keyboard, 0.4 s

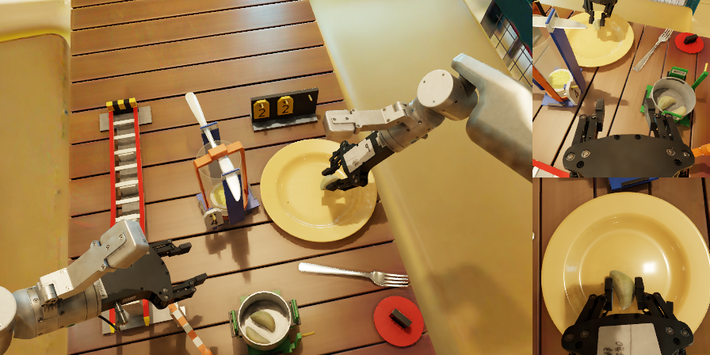R 124 749 426, -62 78 -13, -18 1 98, 24. L -113 636 218, 76 47 44, 49 1 -87, 45. Camera 809, 0 87 50, 100 0 0

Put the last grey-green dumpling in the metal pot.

R> a44 r18 s78 e12 l3 x12
